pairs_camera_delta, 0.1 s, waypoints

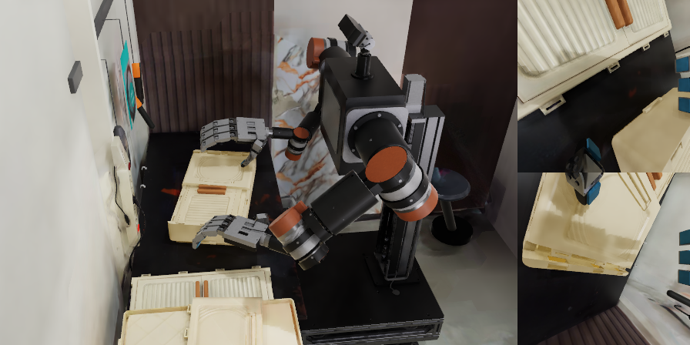R -107 -70 2175, -34 56 76, 84 54 -2, 141, tips -101 -33 150, -163 -200 128, -134 -218 125, -105 -236 123. L -72 253 1863, -11 77 63, -99 -2 -15, 144, tips -104 36 147, -157 204 127, -127 222 126, -95 234 127. Camera 1322, 0 -83 -56

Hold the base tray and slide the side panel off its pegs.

R: position x=-1 y=+2 z=-3 rotation rx=+0.0 ry=-1.3 rz=+0.4 grip=+1 thumb thumb_x=+0 thumb_y=-1 thumb_z=+0 index index_x=+0 index_y=+0 index_z=+0 middle middle_x=+0 middle_y=+0 middle_z=+0 | L: position x=+1 y=+0 z=+0 rotation rx=+0.0 ry=+0.1 rz=-0.1 grip=+1 thumb thumb_x=-1 thumb_y=+0 thumb_z=+0 index index_x=-1 index_y=+1 index_z=-1 middle middle_x=+0 middle_y=+0 middle_z=+0 ring ring_x=+0 ring_y=+0 ring_z=+0
